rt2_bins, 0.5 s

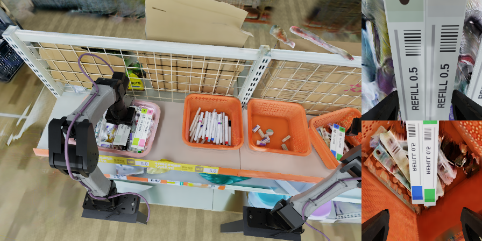R 322 -623 145, 9 -3 -100, -32 -95 -1, 67. L 296 304 110, -2 0 -100, -5 -100 0, 51. Camera -85 47 909, 47 3 -88, 10 -99 2

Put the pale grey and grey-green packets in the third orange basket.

0 128 128 129 128 128 128 62 128 128 140 128 128 128 126
